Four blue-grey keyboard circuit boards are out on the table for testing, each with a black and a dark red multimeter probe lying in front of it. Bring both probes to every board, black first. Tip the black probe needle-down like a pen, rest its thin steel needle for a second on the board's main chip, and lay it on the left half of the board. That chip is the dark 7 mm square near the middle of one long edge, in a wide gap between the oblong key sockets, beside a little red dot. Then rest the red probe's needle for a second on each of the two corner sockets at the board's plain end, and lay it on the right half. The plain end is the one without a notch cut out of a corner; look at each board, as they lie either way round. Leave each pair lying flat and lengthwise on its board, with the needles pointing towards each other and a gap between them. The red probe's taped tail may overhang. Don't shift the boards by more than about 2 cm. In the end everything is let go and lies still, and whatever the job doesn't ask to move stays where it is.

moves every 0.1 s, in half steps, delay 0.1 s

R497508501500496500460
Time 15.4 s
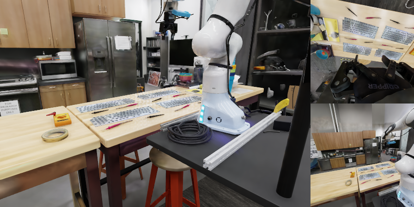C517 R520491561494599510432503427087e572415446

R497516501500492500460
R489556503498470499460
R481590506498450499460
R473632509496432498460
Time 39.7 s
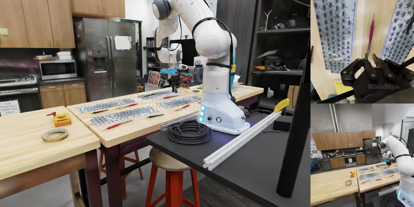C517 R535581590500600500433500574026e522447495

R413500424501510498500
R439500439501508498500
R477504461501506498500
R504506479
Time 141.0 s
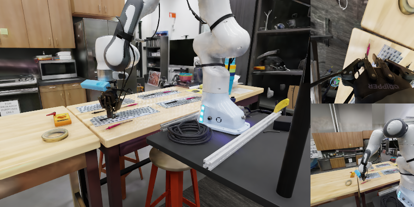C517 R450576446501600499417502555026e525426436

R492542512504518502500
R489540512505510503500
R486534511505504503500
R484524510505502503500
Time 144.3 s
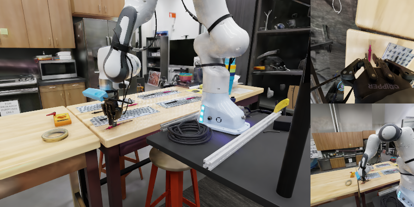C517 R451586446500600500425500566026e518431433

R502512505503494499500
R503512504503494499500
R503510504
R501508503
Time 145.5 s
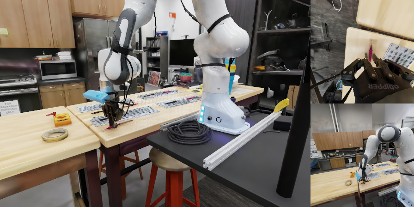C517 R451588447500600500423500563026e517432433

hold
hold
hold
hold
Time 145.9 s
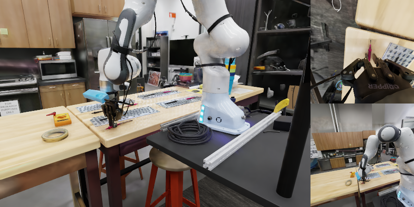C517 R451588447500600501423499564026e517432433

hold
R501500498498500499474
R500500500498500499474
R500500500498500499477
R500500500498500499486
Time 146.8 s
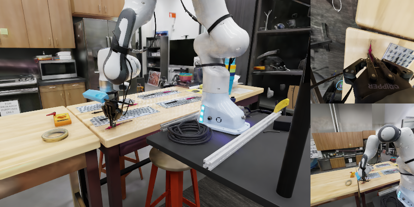C517 R450587447500600500423500564010e517431433

R520442517505502496490
R538438531509504491490
R576444566521510481490
R610452592529514474490
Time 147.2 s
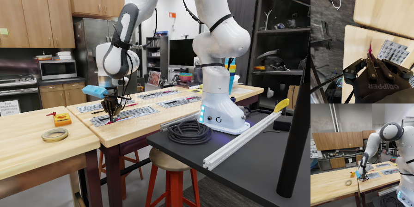C517 R451582451503600504423500564010e521429433

R633458609533518470490
R642462613534520468490
R643464616535520466490
R641466615535518466490
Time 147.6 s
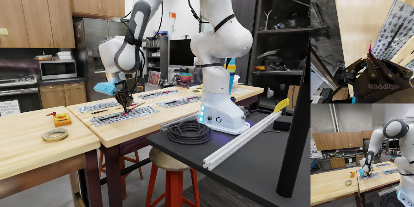C517 R468576470521596521428501570010e527425434

R637468615533518465490
R634470616533518465490
R631472617533516465490
R629474622534516464490
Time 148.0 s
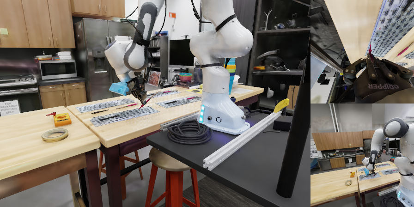C517 R488571489542585533436502577010e529424435

R618482616534514464490
R609490612533512465490
R579510587527506473490
R550522564521502481490
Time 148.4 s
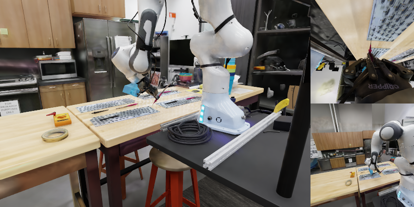C517 R505568504559571538444503582010e524427433

R523534539514498489490
R502542521509496496490
R495538511504496500490
R493530505
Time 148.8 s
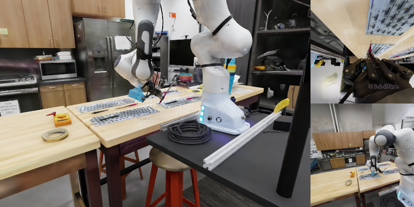C517 R511571510564564542444502583010e516433429

R494522504
R492516503
R493514501
R493512501
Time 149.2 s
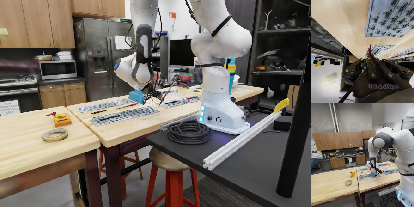C517 R511573511565563544443501582010e514436428

R494512499
R496510500
R498508499
hold
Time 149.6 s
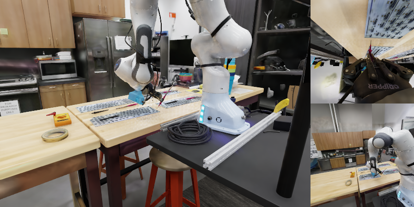C517 R510574511563564543443501582010e513436429

hold
hold
hold
hold
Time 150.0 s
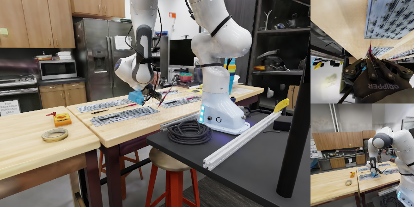C517 R510575511563565543443500582010e513436429

hold
R500500500
R501504498
R499506497
R499508497
R501510498
R502510501
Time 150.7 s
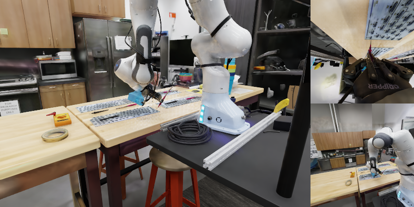C517 R510575510563565543443500582010e513436429

R501510503
R501510503
R501508503
R501508503
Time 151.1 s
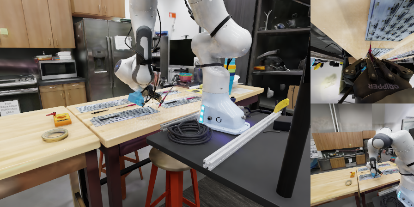C517 R510576510563565544443500582010e512437429

R499506502
R499504502
hold
hold
hold
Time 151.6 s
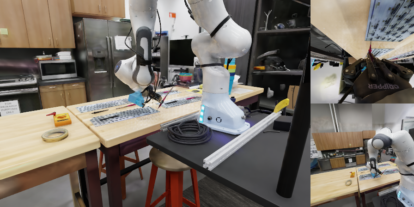C517 R510577510563564544443500582010e512437429

hold
hold
hold
hold
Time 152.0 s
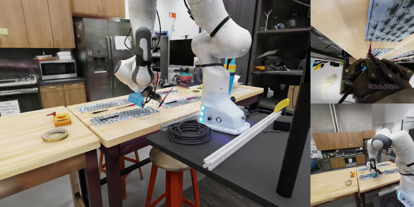C517 R510577510563564543443500582010e511438428

hold
hold
hold
hold
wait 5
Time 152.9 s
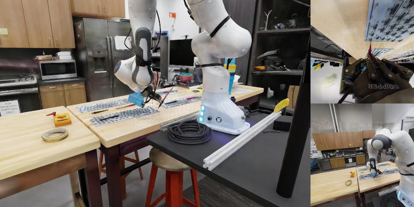C517 R510577510563564543443500582010e511438428

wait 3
R501502498
hold
hold
R501498498
R501494498
R500482500
R500470500
R490466515
R481466528
R460470560
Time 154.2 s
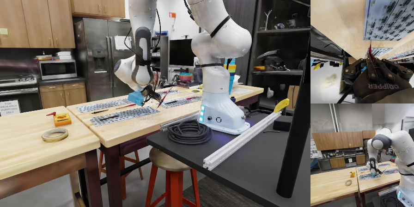C517 R509576512563565544443500582010e511438429

R443476590
R438482608
R441488611503502495490
R459496580504502493490
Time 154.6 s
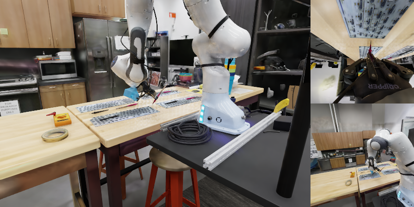C517 R501573523561567543443500582010e508440432

R473502549504502493490
R486508520504500493490
R494510504504500493490
R496506498503500495490
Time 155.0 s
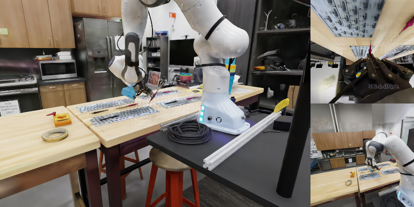C517 R496575532562566543443499582010e503445436

R499504497
R500498500
R499496502
R499494502
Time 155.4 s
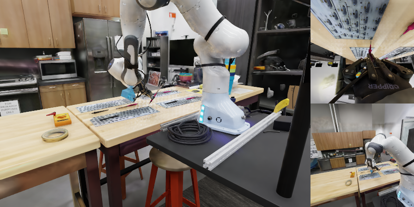C517 R496576531562565544443500582010e501447435

R500494500
R500494500
R500494500
R500494500
R500494500
R501494498
R503496499
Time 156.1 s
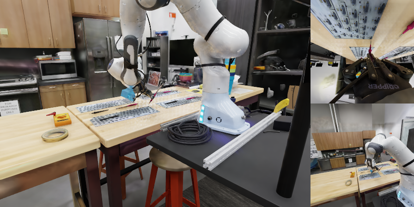C517 R496576531563564544443500582010e501447435

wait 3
R500502500
R500504500
R500506500
R502508501
R502512501
R502512501
R499514502
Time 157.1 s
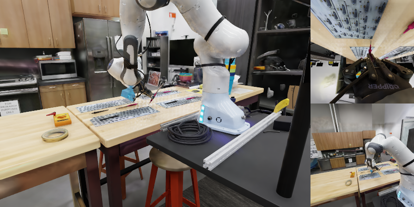C517 R496576531563564543443500582010e501447435

R499512502
R496512503
R496512503
R496510503
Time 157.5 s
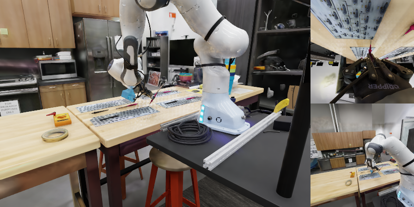C517 R497576531564564543443501582010e501447435

R496510503
R496510503
R496510503
R496508503
R496504503
hold
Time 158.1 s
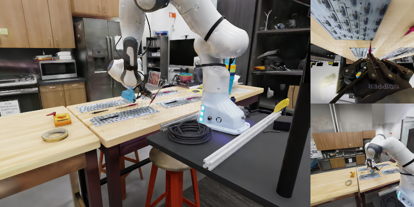C517 R497577531563564543443501582010e500448435

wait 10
R497502501
R497502501
R497502501
R497502501
R497502501
R497502501
R497502501
R497502501
R497502501
R497502501
R497502501
R497504501
R497504501
R497498501
R497492501
R497472501
R496450500
R490442488494500508490
R490438470487500512490
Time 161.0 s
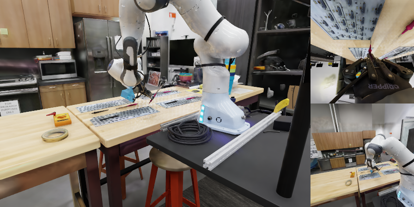C517 R495576533562564544443498582010e501447435

R481458436476500526490
R477480409463500537490
R473500385454498546490
R474512375449498552490
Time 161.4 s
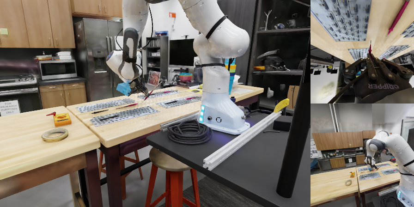C517 R488572529552575541444494583010e507440436

R473518369445496555490
R469524363444496557490
R469524367445494555490
R471522373449494552490
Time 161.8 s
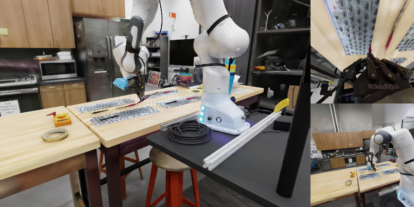C517 R479577516528593525445494584010e517431443

R483512397458492542490
R494504416467492530490
R506498440477492518490
R513496453484492510490
